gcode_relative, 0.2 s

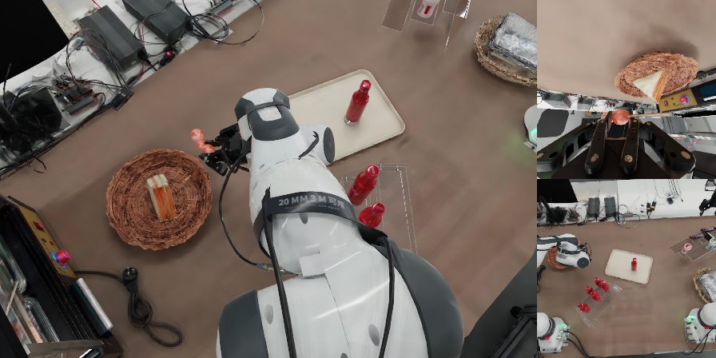R 561 -156 195, 71 39 -58, -47 88 2, 34. Camera 147 10 1018, 28 -26 -92, -66 -75 0

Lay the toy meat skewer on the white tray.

G91 G1 X-4.0 Y-19.7 Z-6.2 A-0.1 B0.2 C-1.1 S0.0
